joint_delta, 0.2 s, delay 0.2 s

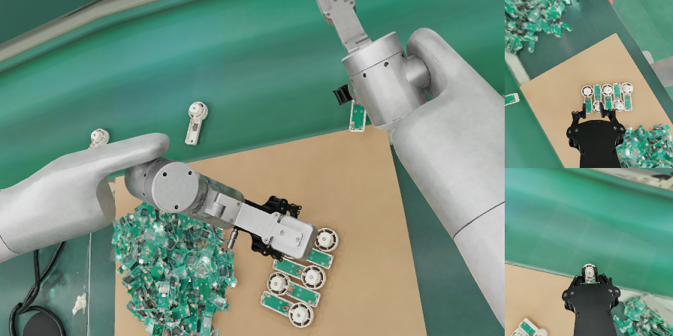R joints 56 24 -66 -62 67 53 -9, 602 -109 87, 43 22 -87, 47 -88 0, 21. L joints -72 27 102 -90 -32 31 -44, 347 -17 86, -11 -41 -91, -97 26 0, 33. Camera 296 -193 707, 23 37 -90, 12 -93 -36

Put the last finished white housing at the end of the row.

R531576392398403458680479 L477583510454513467475501
